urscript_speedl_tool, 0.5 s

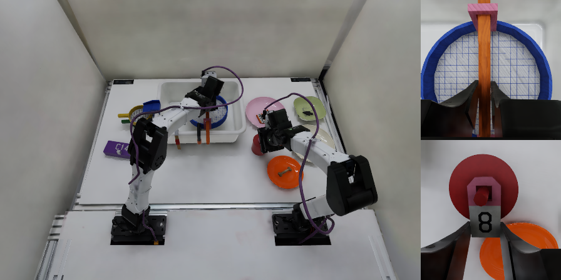R 235 880 500, -14 87 48, 97 2 25, 36. L -15 821 686, -1 65 76, 100 -1 2, 14. Camera 959, 0 85 52, 100 0 0

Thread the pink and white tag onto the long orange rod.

speedl(in_tool([0.026, 0.000, -0.046, 0.00, -0.02, 0.01]), a=5) # right
rq_move(255) # right
speedl(in_tool([0.000, 0.000, 0.000, 0.00, 0.00, 0.00]), a=5) # left
rq_move(254) # left
